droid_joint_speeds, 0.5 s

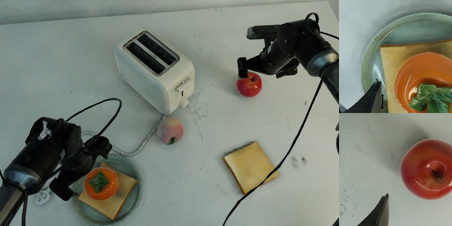R joints 6 111 -94 0 63 7, 443 -246 129, 25 0 -97, -3 -100 -1, 99. L joints -19 79 -52 2 67 -71, 215 223 113, -1 1 -100, 76 -65 -2, 99. Camera 24 47 767, 45 -5 -89, -10 -99 0

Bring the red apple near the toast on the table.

[0.00, 0.14, 0.12, 0.01, -0.27, 0.00, 0.00, 0.00, 0.00, 0.00, 0.00, 0.00, 0.00, 0.00]
